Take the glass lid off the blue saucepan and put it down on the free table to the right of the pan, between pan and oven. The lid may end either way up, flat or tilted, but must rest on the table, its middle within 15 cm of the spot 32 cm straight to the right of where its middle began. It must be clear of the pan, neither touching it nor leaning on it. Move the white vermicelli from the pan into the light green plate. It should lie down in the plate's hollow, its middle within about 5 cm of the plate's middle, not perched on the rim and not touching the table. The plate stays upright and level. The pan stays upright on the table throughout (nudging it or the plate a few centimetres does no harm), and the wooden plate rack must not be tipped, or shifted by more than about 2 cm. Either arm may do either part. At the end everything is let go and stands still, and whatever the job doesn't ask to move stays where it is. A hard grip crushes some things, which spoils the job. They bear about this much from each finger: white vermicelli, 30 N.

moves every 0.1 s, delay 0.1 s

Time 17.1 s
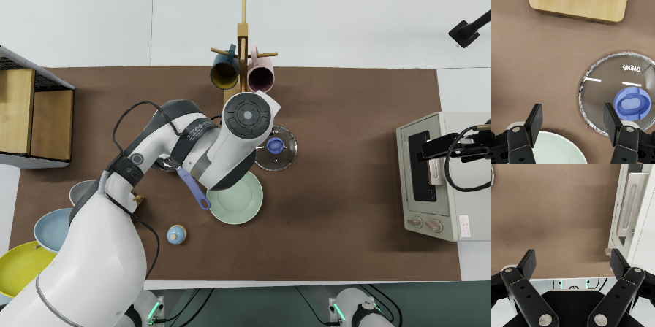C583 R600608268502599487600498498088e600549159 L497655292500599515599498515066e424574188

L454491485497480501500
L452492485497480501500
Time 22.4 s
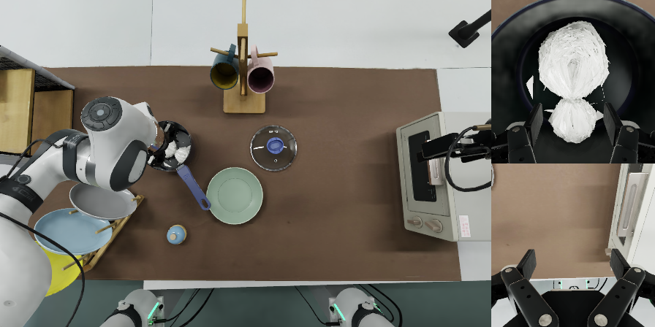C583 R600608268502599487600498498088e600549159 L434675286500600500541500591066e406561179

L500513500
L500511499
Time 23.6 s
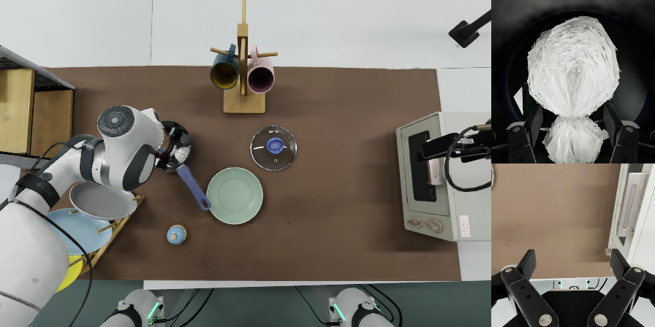C583 R600608268502599487600498498088e600549159 L434682286500600500541500591066e407563182

hold
L500501499500500500475
L500501499500500500475
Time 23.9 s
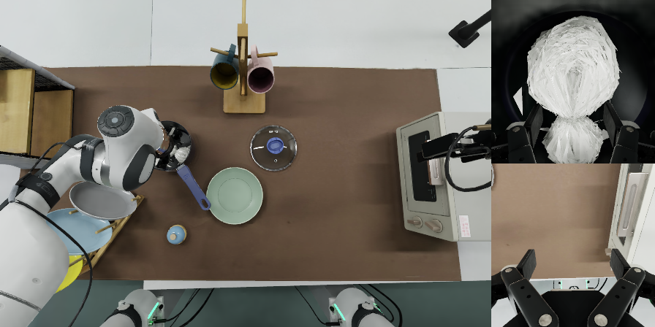C583 R600608268502599487600498498088e600549159 L434682286500600500541500591065e407563182

L500501500500500500476
L499500499499500500493
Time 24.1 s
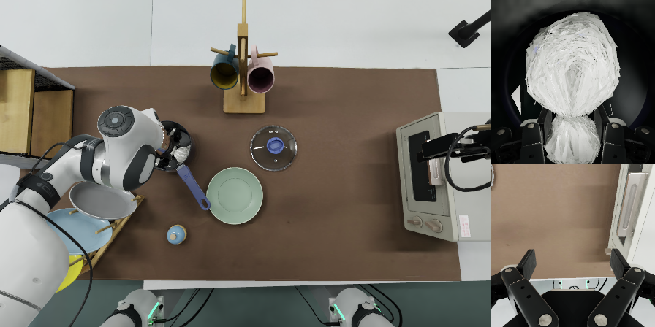C583 R600608268502599487600498498088e600549159 L434682286500600500541500591045e407563182

hold
hold
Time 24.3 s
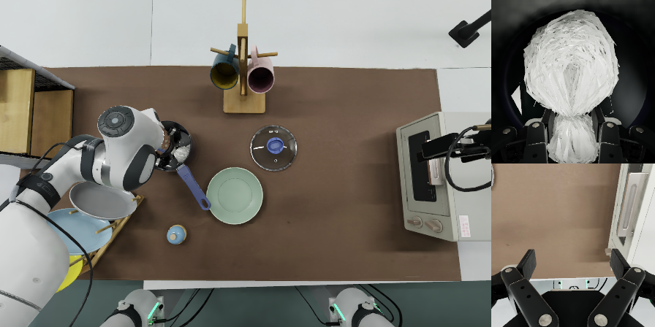C583 R600608268502599487600498498088e600549159 L434682286500600501541500591041e407563182

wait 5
L499496499
L499493500
L499484500
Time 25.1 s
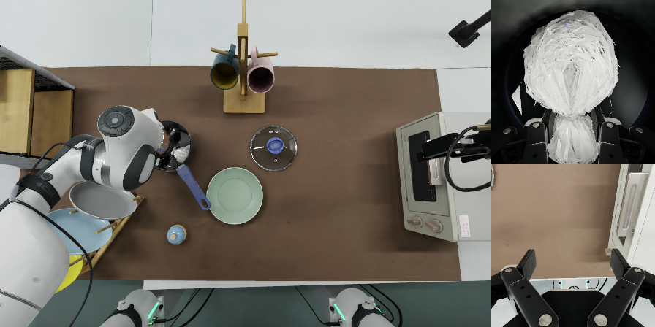C583 R600608268502599487600498498088e600549159 L434682286500600500541500591041e407563182

L500476500
L501462501
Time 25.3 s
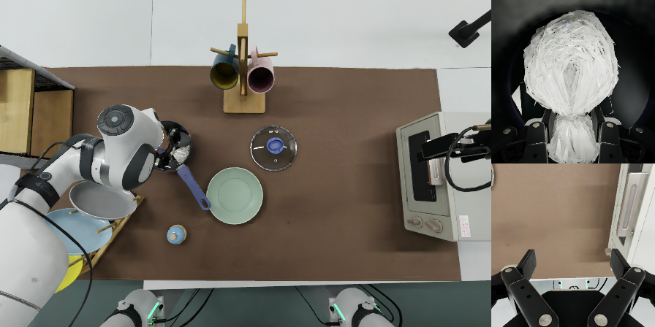C583 R600608268502599487600498498088e600549159 L434682285499600499541501591041e407563182

L501450503
L501440503
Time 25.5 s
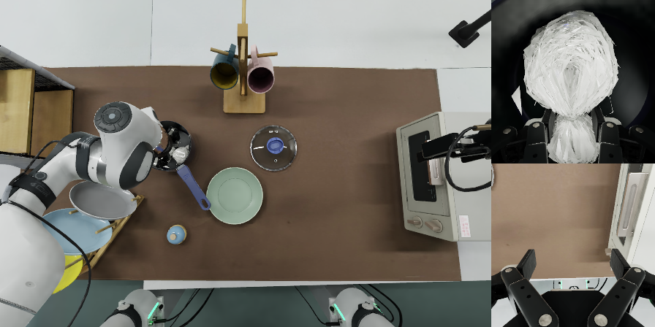C583 R600608268502599487600498498088e600549159 L434679285499600498541502591041e406563181

L501435504
L502434503
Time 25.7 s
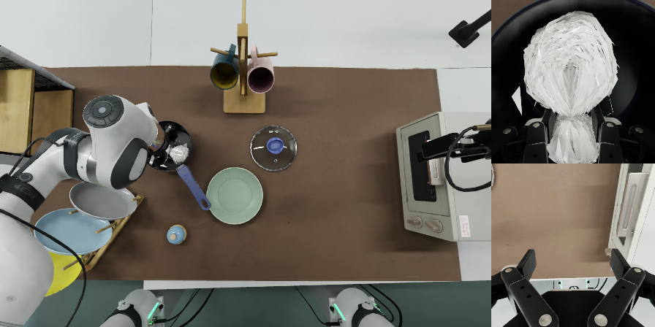C583 R600608268502599487600498498088e600549159 L434671285499600497541503591041e406561178

L503436502
L516450497
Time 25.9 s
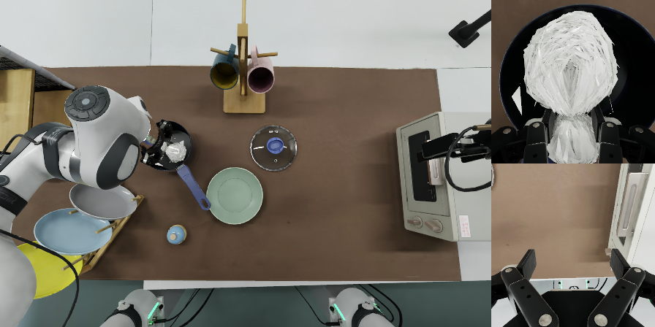C583 R600608268502599487600498498088e600549159 L434660285500600498540502591041e405559175

L530463493
L534475491
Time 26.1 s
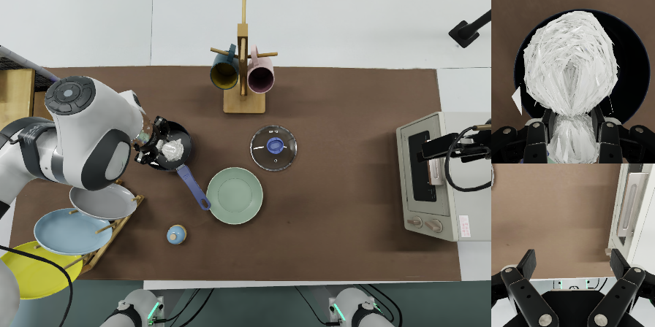C583 R600608268502599487600498498088e600549159 L436654284500600498541502591041e405558173

L542485489
L544489488
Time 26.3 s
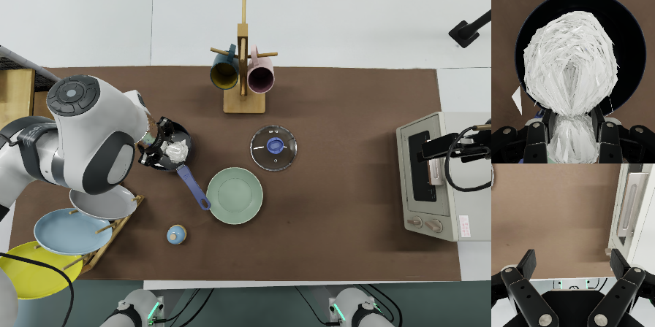C583 R600608268502599487600498498088e600549159 L442652282500600498541502591041e405558172

L546491487
L534491491
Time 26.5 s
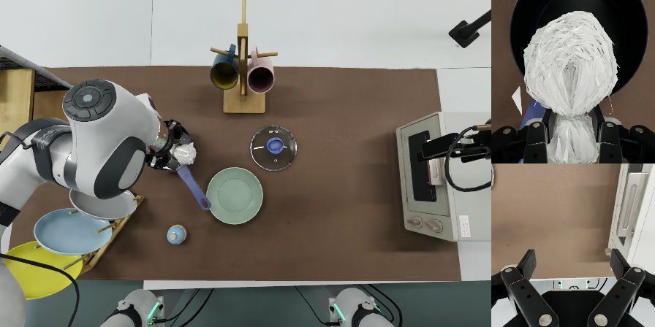C583 R600608268502599487600498498088e600549159 L447652280501600498541502591041e406558171

L534491491
L535491491
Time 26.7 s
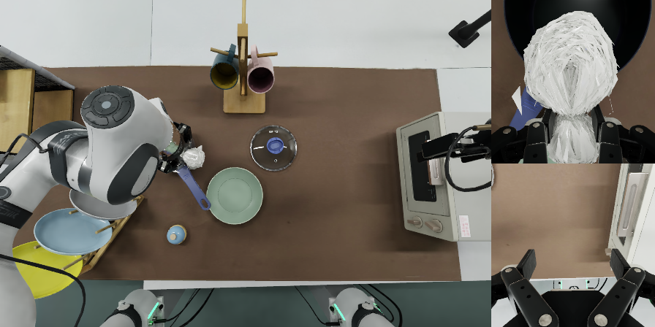C583 R600608268502599487600498498088e600549159 L454652277501600498541502591041e408558171

L541491488503500501500
L532491492503500501500
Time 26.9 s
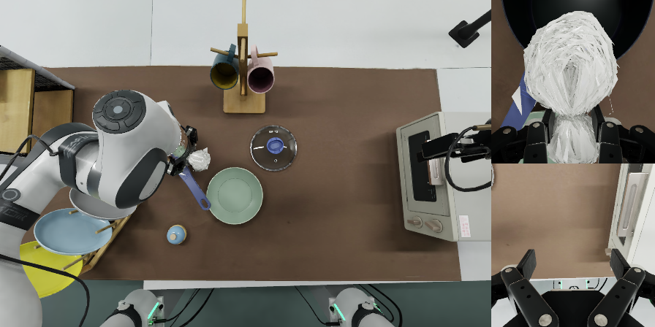C583 R600608268502599487600498498088e600549159 L459652275501600497541502591041e409558170

L533491490503500502500
L534492489503500502500
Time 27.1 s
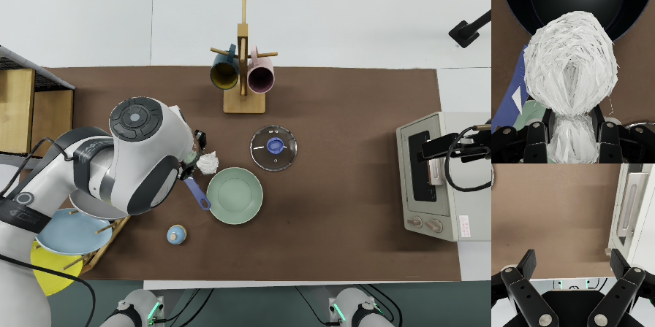C583 R600608268502599487600498498088e600549159 L464652273501600497541502591041e410558170

L539492486503500502500
L530492491503500502500
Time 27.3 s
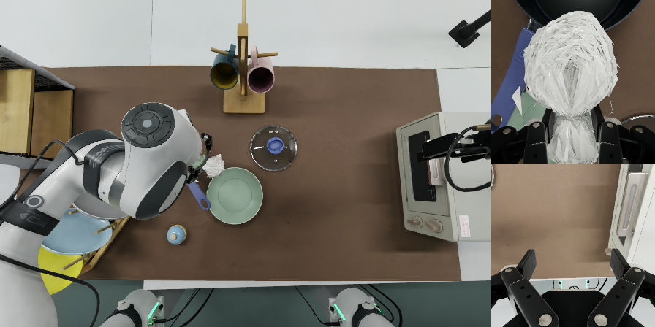C583 R600608268502599487600498498088e600549159 L469652270502600497541502591041e411558169

L530493488503500502500
L530493485503500502500
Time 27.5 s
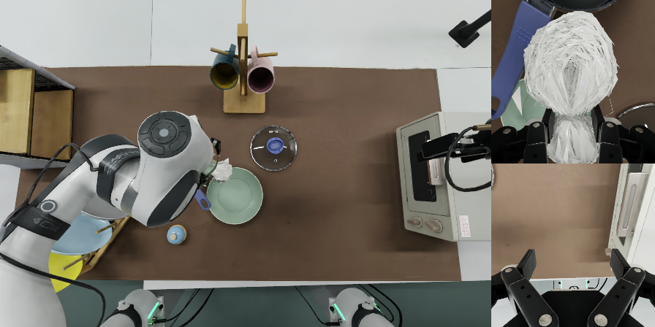C583 R600608268502599487600498498088e600549159 L474652267502600497540502591041e412557169

L534494481503500502500
L526494486504501502500
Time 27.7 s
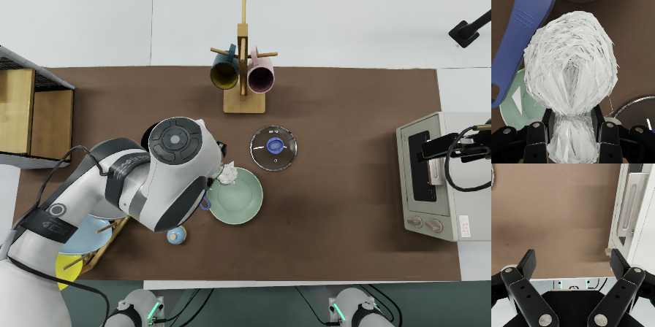C583 R600608268502599487600498498088e600549159 L478652265502600497540502592041e412557169

L525497482504501502500
L524501479504501503500
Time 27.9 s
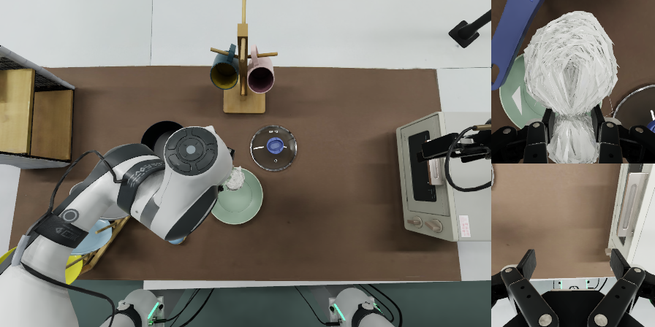C583 R600608268502599487600498498088e600549159 L483652261502600496540502591041e413557168

L526504473504500503500
L520502480504501502500
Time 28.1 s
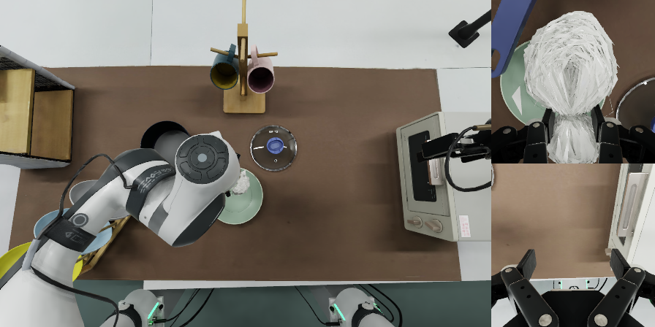C583 R600608268502599487600498498088e600549159 L488653256501600496540504591041e414557167

L515509485505501502500
L510514492506501501500
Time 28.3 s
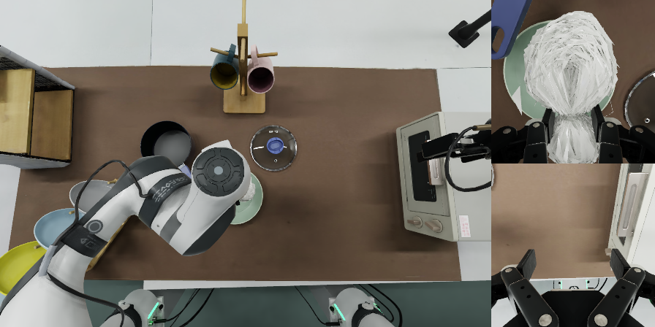C583 R600608268502599487600498498088e600549159 L490654253501600495541504591041e415557167

L507518495506500501500
L507518495506500501500
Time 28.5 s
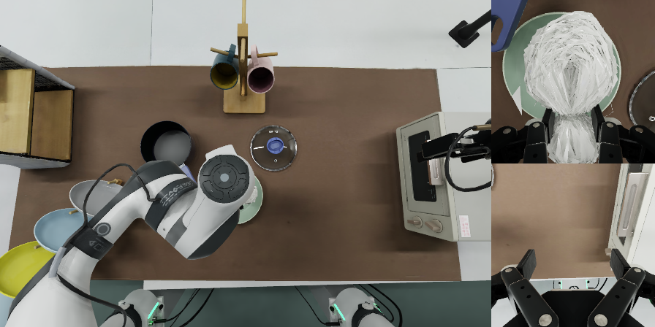C583 R600608268502599487600498498088e600549159 L492657251501600495540504591041e415557167

L507514498505501502500
L506511501505501502500
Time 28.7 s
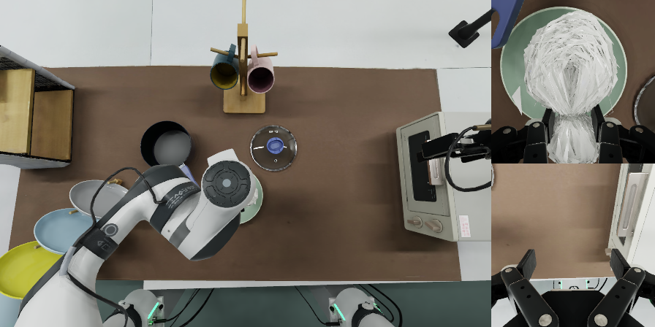C583 R600608268502599487600498498088e600549159 L492660250501600495540504592041e416558167

L505509503506501501500
L505508505506501501500
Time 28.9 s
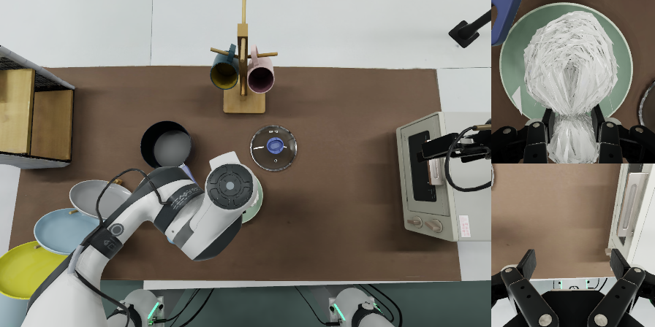C583 R600608268502599487600498498088e600549159 L493662249500600495540504592041e416558167

L504508505506501501500
L504508505505501501500
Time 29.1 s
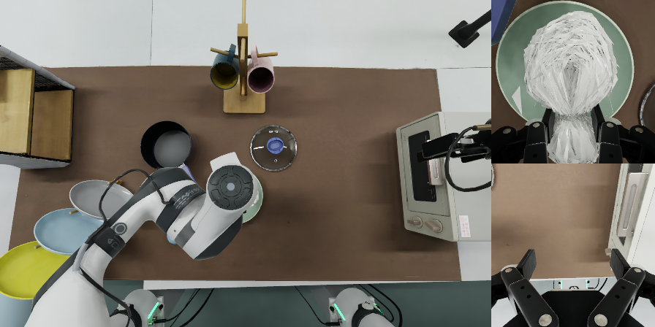C583 R600608268502599487600498498088e600549159 L493664249500600495540504592041e416558167

L504508505505501501500
L504507505505501501500
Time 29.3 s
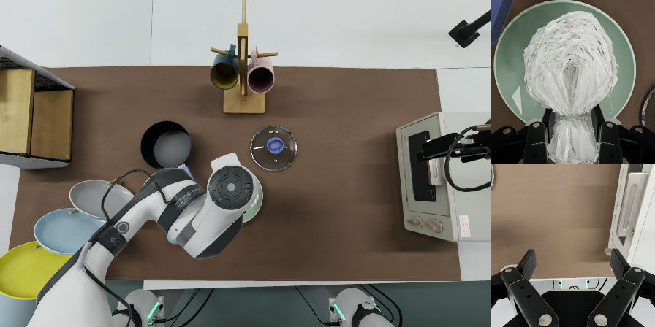C583 R600608268502599487600498498088e600549159 L493665249500600495540504592041e417558168

L504504505505501501500
L504501505506501501500
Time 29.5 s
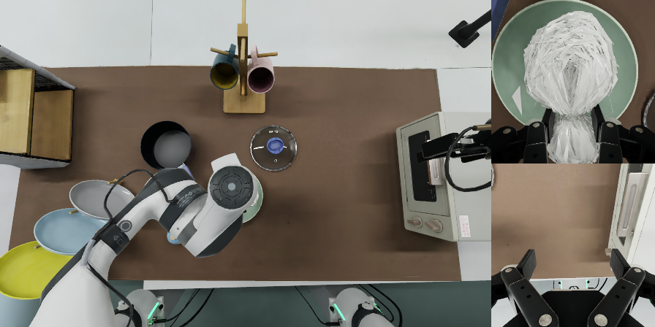C583 R600608268502599487600498498088e600549159 L493667249500600495540505592041e417559168

L504498505506501501500
L504497505506501501500
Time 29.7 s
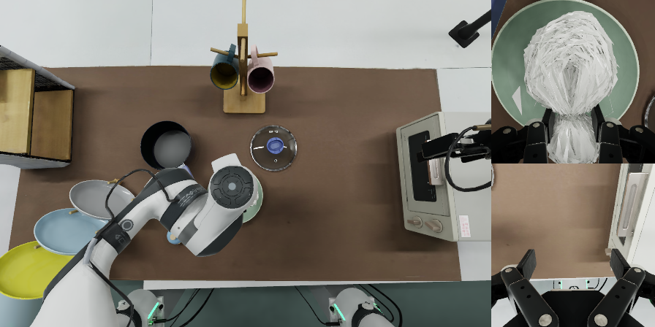C583 R600608268502599487600498498088e600549159 L493667249500600495540504592041e417559168

L504497505505501501500
L504497505505501501500
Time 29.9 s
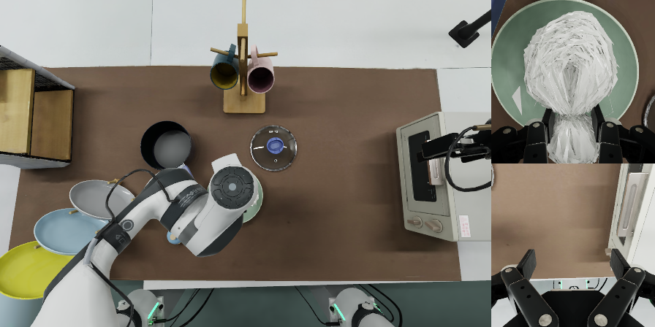C583 R600608268502599487600498498088e600549159 L493667249500600496540504592041e417559168

L503497503504501500500
L502498501503501500500
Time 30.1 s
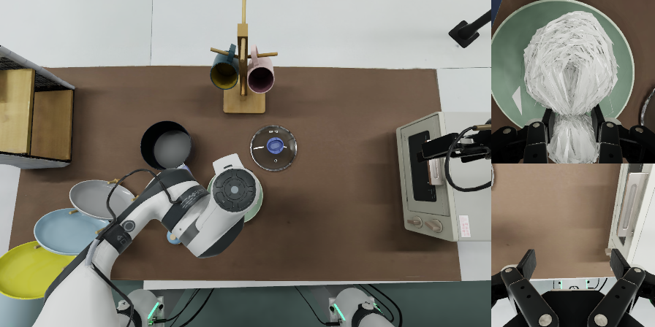C583 R600608268502599487600498498088e600549159 L494666250500600498540502591041e417559168

hold
L498499500
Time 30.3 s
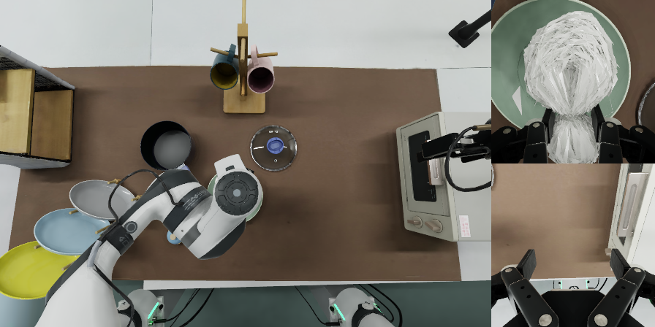C583 R600608268502599487600498498088e600549159 L494667250500600500541500591041e417559168

L498498499
L498498499
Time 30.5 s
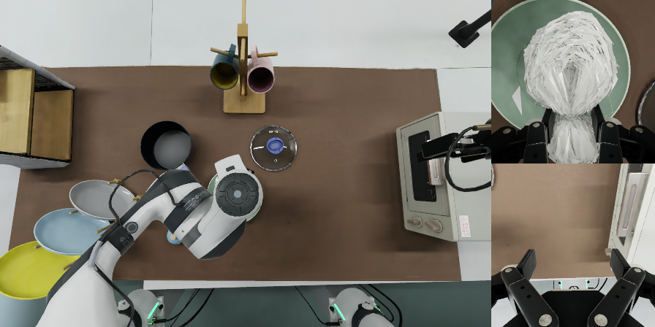C583 R600608268502599487600498498088e600549159 L494666250500600500541500591041e417559168

L498498499
L498498499
L498499500
hold
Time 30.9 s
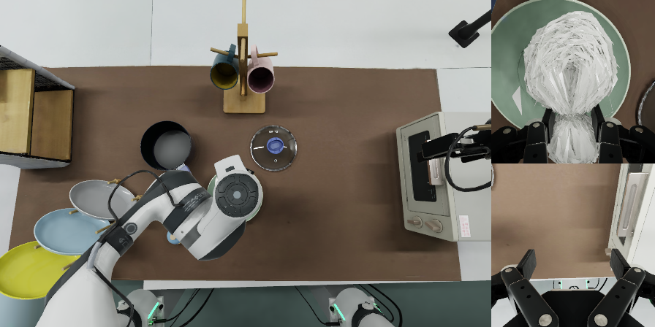C583 R600608268502599487600498498088e600549159 L494666250500600500541500591041e417558168

hold
hold
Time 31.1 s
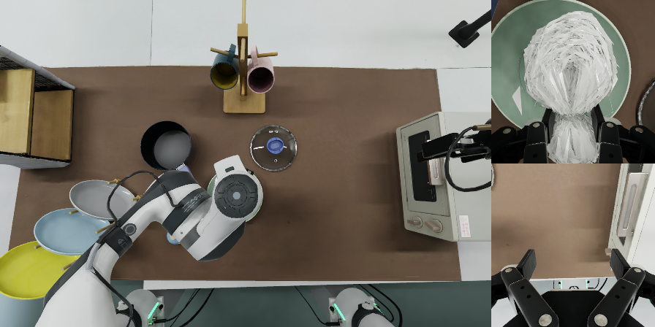C583 R600608268502599487600498498088e600549159 L494666250500600500541500591041e417558167

hold
L498510499
L497520496
L498519496
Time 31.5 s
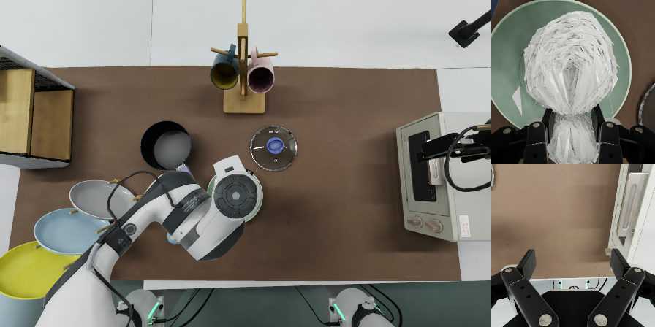C583 R600608268502599487600498498088e600549159 L494668250500600500541500591041e417558167

L498522496
L499521498
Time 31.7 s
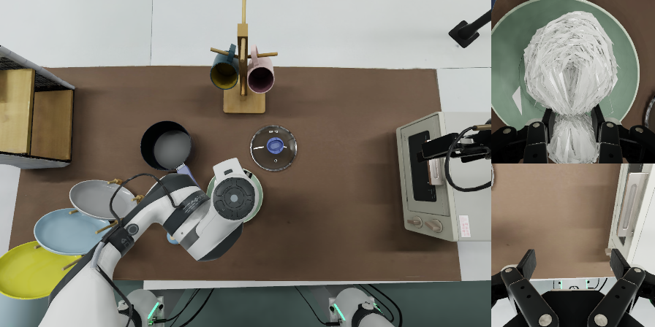C583 R600608268502599487600498498088e600549159 L493670249500600500541500591041e417558167

L500521499
L501520500
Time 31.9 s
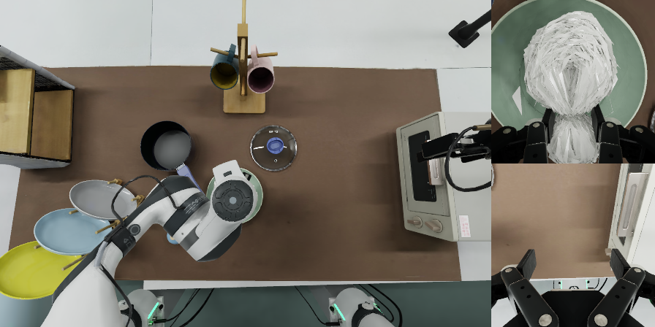C583 R600608268502599487600498498088e600549159 L492673248500600500541500591041e417558167

L502517501
L503516503
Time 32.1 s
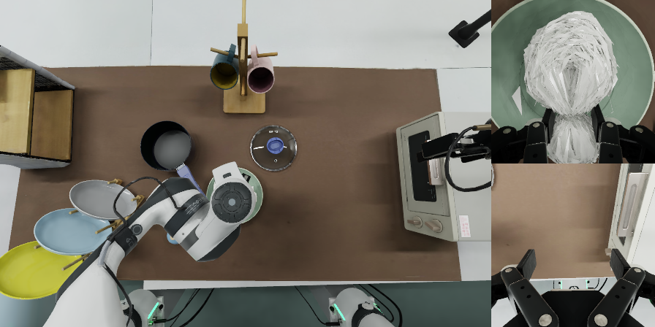C583 R600608268502599487600498498088e600549159 L492675247500600500541500591041e417558168

L504515504
L504515504
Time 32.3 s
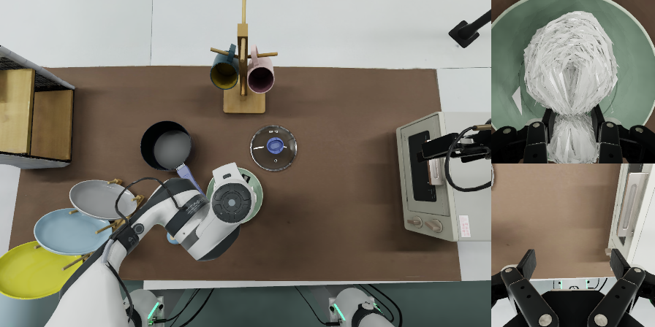C583 R600608268502599487600498498088e600549159 L492676247500600500541500591041e418559168

L504516504
L504514504
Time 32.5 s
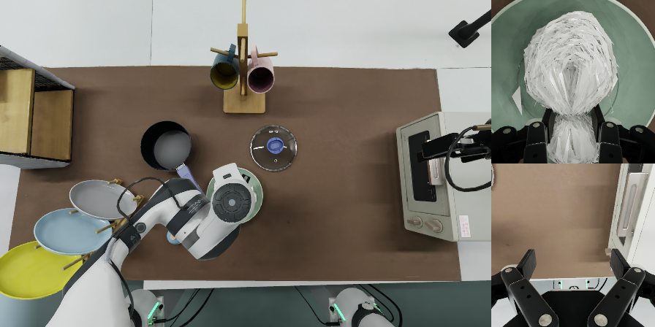C583 R600608268502599487600498498088e600549159 L492678247500600500541500591041e418559169

L504511504
L504508504
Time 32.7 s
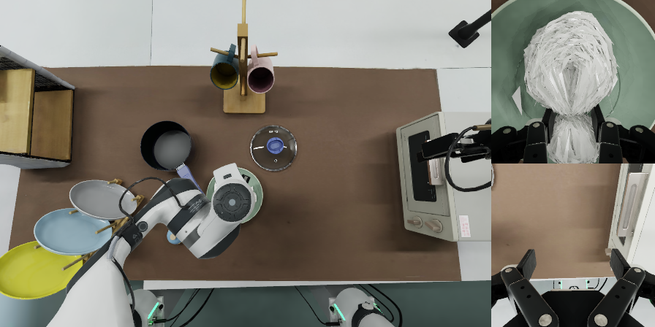C583 R600608268502599487600498498088e600549159 L492679247500600500541500591041e418559169

L504506504
L503506504
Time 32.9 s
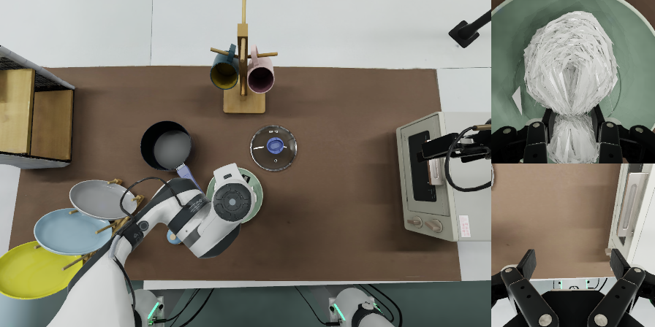C583 R600608268502599487600498498088e600549159 L492679247500600500541500591041e418559169

L504505504
L504504504
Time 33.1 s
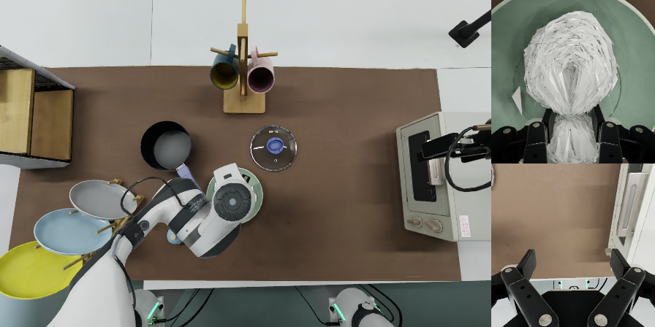C583 R600608268502599487600498498088e600549159 L492680247500600500541500591041e418560170

L504502503
L504500503
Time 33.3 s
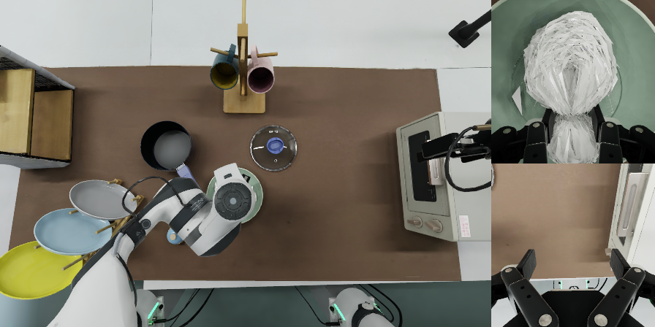C583 R600608268502599487600498498088e600549159 L492681247500600500541500591041e419560170

L503499502
L502499501
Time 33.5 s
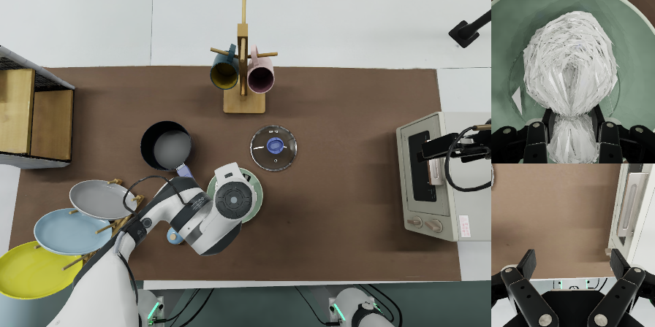C583 R600608268502599487600498498088e600549159 L493681248500600500541500591041e419560171

hold
hold
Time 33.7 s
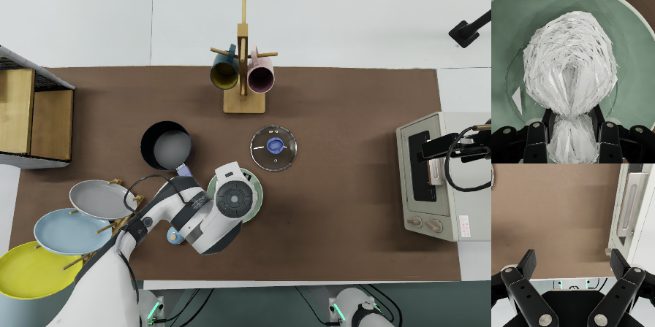C583 R600608268502599487600498498088e600549159 L493681248500600500541500591041e419561171

hold
L499499498
